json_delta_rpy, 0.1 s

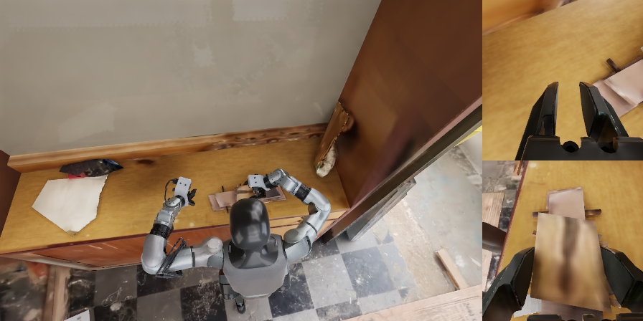R 266 -2 890, -7 78 -62, 100 9 0, 65. L 284 228 925, 68 -33 -65, -43 -90 0, 22. Camera -130 32 1907, 48 -2 -88, -8 -100 -2

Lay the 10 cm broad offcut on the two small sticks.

{"right": {"position": {"x": 0.1, "y": 0.5, "z": -1.9}, "grip": 0.30}, "left": {"position": {"x": -0.9, "y": 0.7, "z": 0.5}, "rotation": {"roll": 0.1, "pitch": 0.6, "yaw": -0.2}}}
